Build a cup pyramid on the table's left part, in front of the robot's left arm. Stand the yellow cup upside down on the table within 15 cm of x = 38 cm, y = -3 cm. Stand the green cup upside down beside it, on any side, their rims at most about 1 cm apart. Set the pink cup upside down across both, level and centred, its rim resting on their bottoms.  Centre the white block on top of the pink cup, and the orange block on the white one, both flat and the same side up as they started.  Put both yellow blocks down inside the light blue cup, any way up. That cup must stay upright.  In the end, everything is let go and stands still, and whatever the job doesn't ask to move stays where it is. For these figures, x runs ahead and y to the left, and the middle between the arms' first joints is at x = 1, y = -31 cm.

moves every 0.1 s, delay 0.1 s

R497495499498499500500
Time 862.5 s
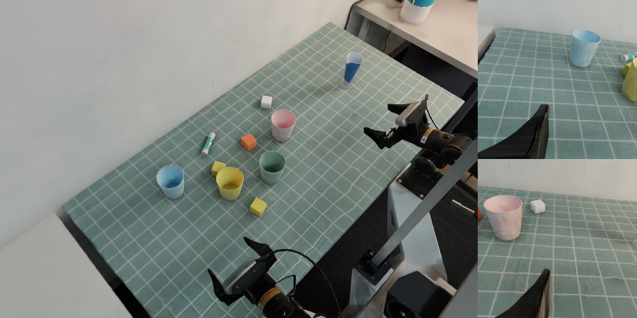C558 R601712419440535571573488567101 L495712320443534575575486564100

R495491498495498499500
R486477498489496498500
R477466498485494497500
R464458499482493497500
R455457500480494495500
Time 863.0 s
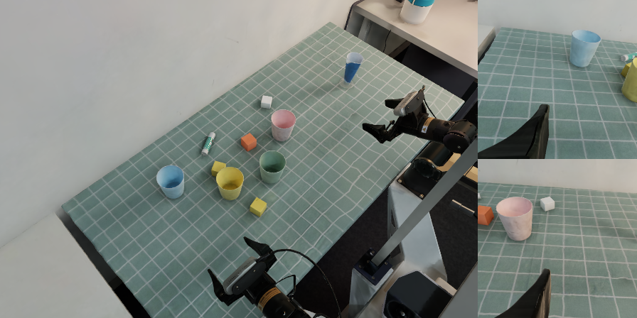C558 R597705419438546564569494572101 L495712320443534575575486564100

R456467500483496495500
R470479501490500496500
R473485504494502495500
R470485505494501494500
R474487504495500496500
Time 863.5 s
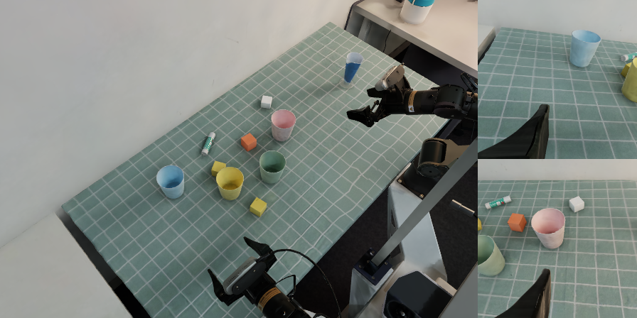C558 R582694418438561549565506575101 L495712320443534575575486564100

R470489502496500496500
R465492498495500495500
R458492497494500495500
R469493499497500496500
R469495498498501496500
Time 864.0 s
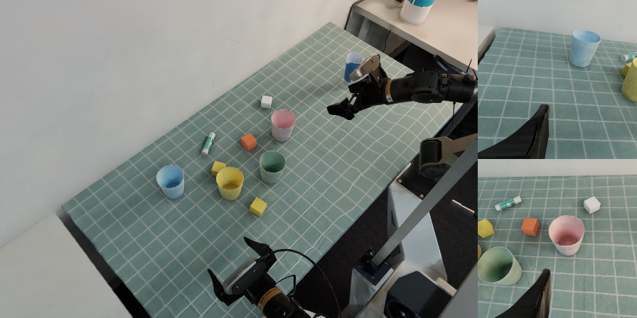C558 R568690418442569543565509575101 L495712320443534575575486564100

R465499496498501495500
R459498494498501496500
R468498496499501497500
R469500494499501497495
R466503491500501496495
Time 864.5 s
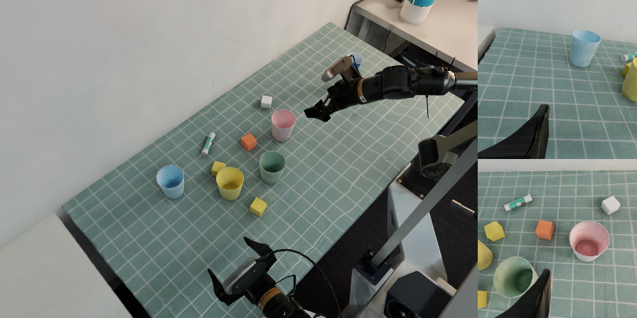C558 R554691416446574540566508574100 L495712320443534575575486564100

R460504489500501496500
R470503492500501497500
R471505490
R469507487501502498500
R463509484502502497500
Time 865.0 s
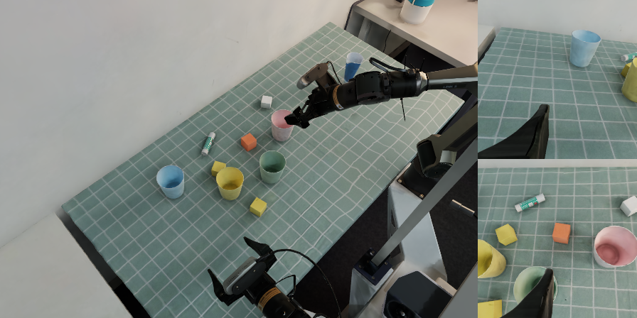C558 R541693411450577539567507574097 L495712320443534575575486564100

R472507489502502498500
R473508487502501498500
R471510484502502498500
R467512480503502498500
R475510485503501499500
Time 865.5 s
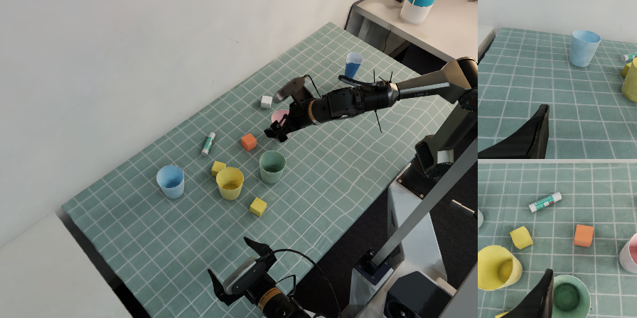C558 R528698404453579540569504573097 L495712320443534575575486564100

R477511484503501499500
R475512482503502500500
R471515477503502500500
R479512483503502500500
R481513482503502500500
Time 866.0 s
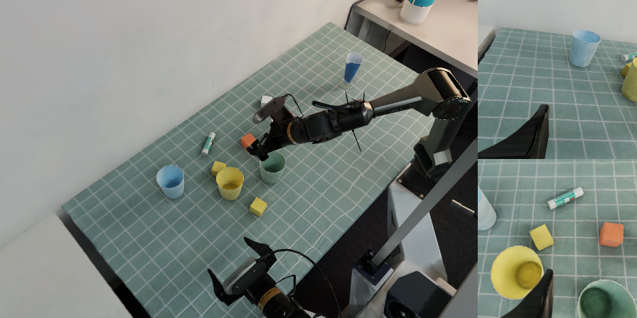C558 R517705395455579542570502572097 L495712320443534575575486564100

R480514480504502500500
R476517475504502500500
R482514481503501500500
R485514482503501501500
R486512483504502501500
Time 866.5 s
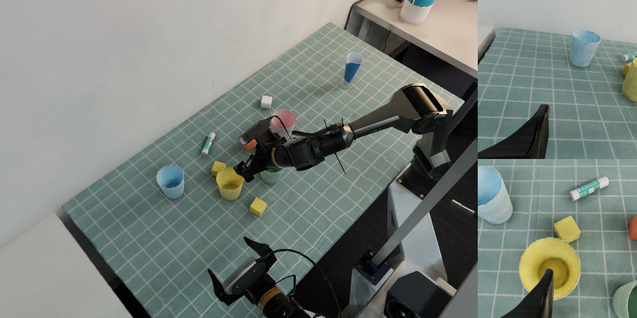C558 R509712385456578544570500571097 L495712320443534575575486564100

R486512482504502501500
R488510484504501501500
R491508488503501501500
R494503494503501501500
R494502496503501501500
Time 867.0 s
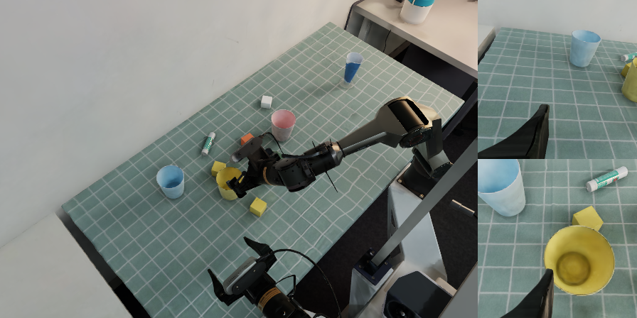C558 R505718378456577546571499570097 L495712320443534575575486564100

R495502496503501501500
R495502495
R495502495
R495502495
R495502496
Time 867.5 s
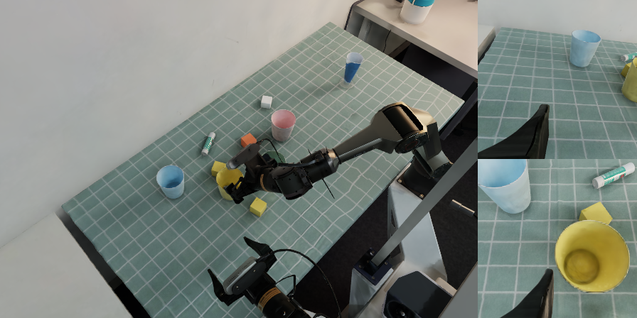C558 R503720376456576547572498570097 L495712320443534575575486564100

R496501497
R497499499
R498498501
R499497502
R499497502
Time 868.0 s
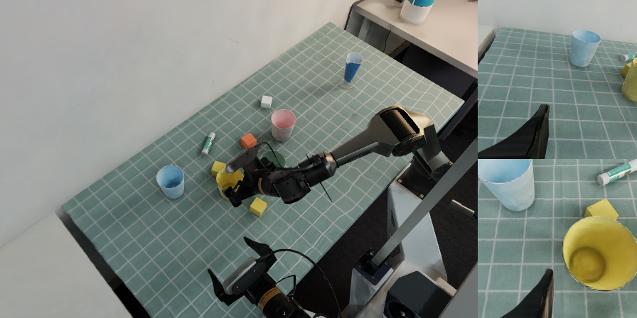C558 R502722374456576547572498570097 L495712320443534575575486564100

R499497502
R499497502
R499497502
R499497502
R499498501
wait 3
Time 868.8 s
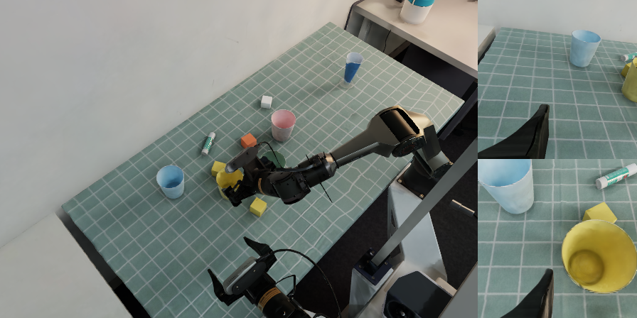C558 R502721375456575549572497570097 L495712320443534575575486564100

hold
R496503502
R493507504
R486516510
R481523515500499500500
R480524518
R481522517
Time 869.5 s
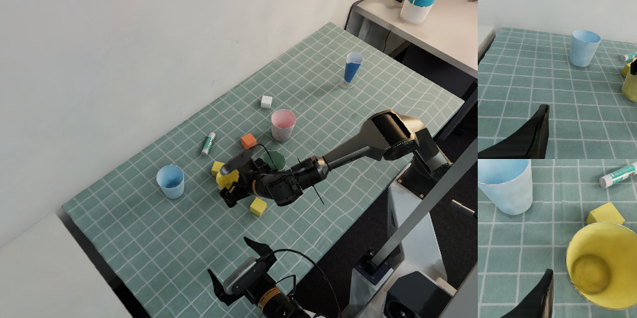C558 R499727377457575550572496569097 L495712320443534575575486564100

R486514511
R490507507
R494502504500498501494
R496500502500498501494
R497499501500499501488
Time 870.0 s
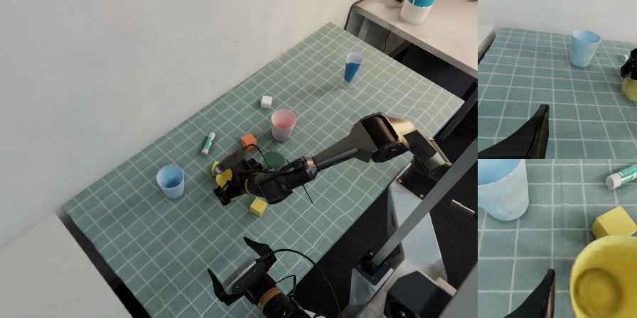C558 R495732381456575549572496569093 L495712320443534575575486564100

R498500502500499501488
R498500502500499500488
R498500502500499500488
R499501501499499500488
R499501501499500500488
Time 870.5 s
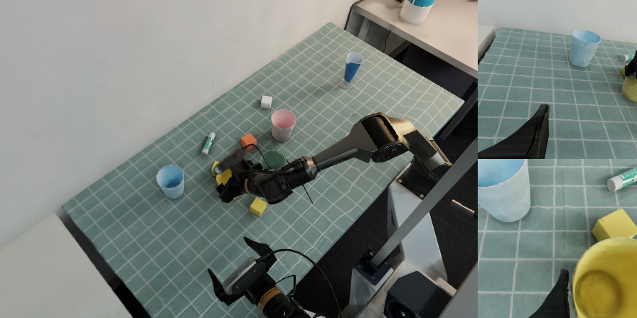C558 R495732381456575550572496570074 L495712320443534575575486564100

R499501502499500500494
R499501502499500500494
R498495501499499501494 L501498501501500498500
R498489501499499501504 L502496503501500495500
R499479502496501502500 L504491506503499489500
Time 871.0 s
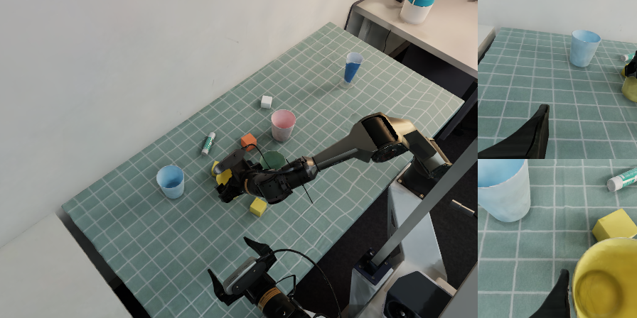C558 R495731381456575550572496570073 L495712320443534575575485564100

R499468502493502503500 L505486510505499483500
R500463503487505505500 L507481514506499478500
R501463505482507507500 L507480516506499476500
R503467507479508508500 L507479519506498475500
R504470508477508509500 L507479521507498474500
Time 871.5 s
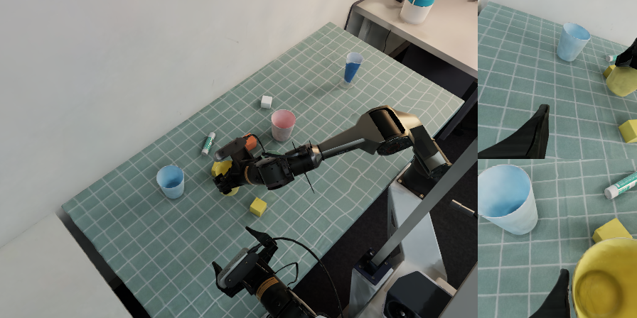C558 R494722381455578542575508565073 L498707324452543576569464563100

R505473509477508509500 L507479523507498473500
R506475509476508510500 L507479525507498473500
R507477510476508510500 L507479526506497473494
R507477511476508510500 L507479528505498473494
R507477512476508510500 L506480530505498474500
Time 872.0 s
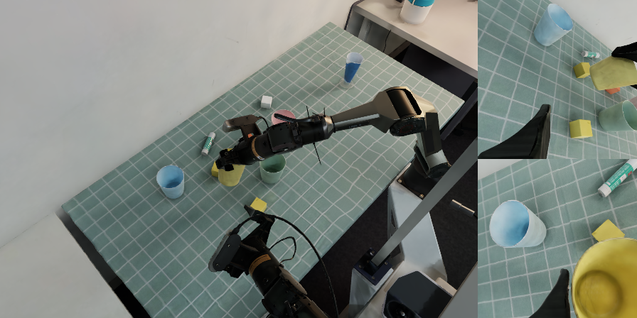C558 R497713386450583525580534549073 L500698333467551579548437561097

R507477512476508510500 L504481531504498475500
R507478513477508511500 L505481533505499474500
R507477513477508511500 L505480534505499473500
R507477513477508511500 L504481536505499473500
R507477514477508512500 L503481536505499473500
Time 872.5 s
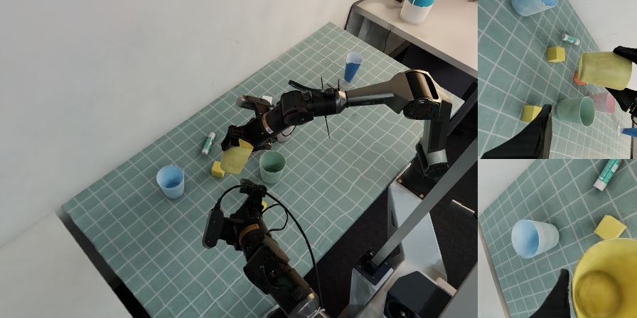C558 R501706391443582506581554523073 L502691346484555582522421558095

R507476514477508512500 L501482537505499473495
R507476515477508512500 L501482538504499473495
R507475516477509512500 L501482540504499473500
R507475517478509512500 L500483541504499473500
R507474517478510512500 L499485541504499473500
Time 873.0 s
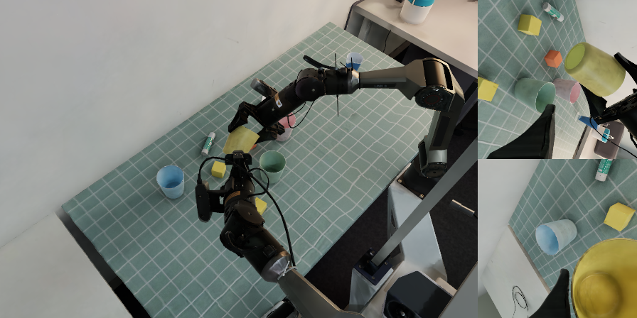C558 R504700397434574489575566494073 L501685361501554584490417554091

R507475516479510512500 L499488541504500473500
R504479512485507510500 L501489529504500481500
R503481512487507509500 L501490525503500484500
R503482511488506508500 L501491524502501485500
R504483511488507507500 L501492524502501485500
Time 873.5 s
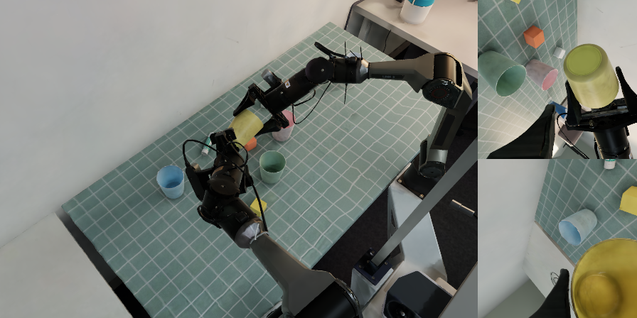C558 R506695401426564480567569473073 L500682373513550586467421551091

R505484510490506507500 L503493521502502487500
R505486507492504506500 L503494517502502489500
R504487506493503505500 L504494515502502490500
R503488505494503504500 L504495513502501491500
R504488505494503504500 L503495512502501492500
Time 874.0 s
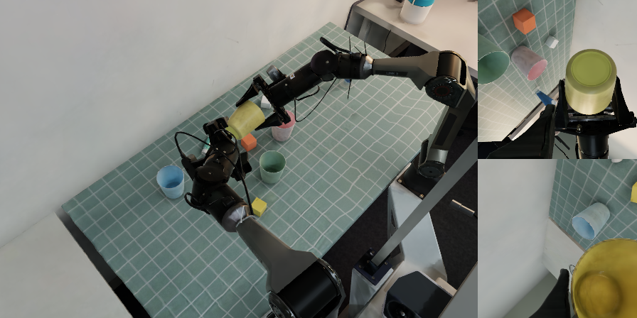C558 R508691405420556477560569459073 L498680381519546587453426549091

R504489505494504504500 L503495512502502493500
R504489505495504504500 L503495512502502493500
R503490504496503504500 L504495510502502494500
R502491504497502503500 L504496507501502495500
R502492504498502503500 L505496505501502497500
